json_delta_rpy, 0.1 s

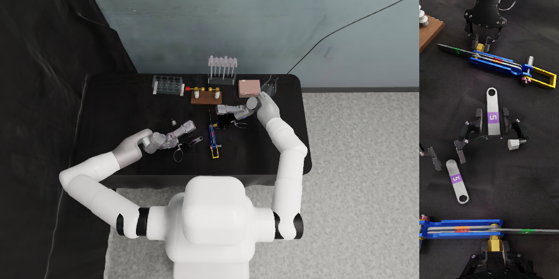R 501 -37 23, -13 70 -70, 99 17 -1, 21. L 406 94 56, 35 -59 -73, -86 -50 -1, 32. Camera -6 10 1245, 33 -1 -94, 2 -100 1

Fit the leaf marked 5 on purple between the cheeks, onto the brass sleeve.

{"right": {"grip": 0.00}, "left": {"position": {"x": 0.2, "y": -0.1, "z": -2.3}, "rotation": {"roll": -0.6, "pitch": -0.7, "yaw": 0.0}, "grip": 0.49}}
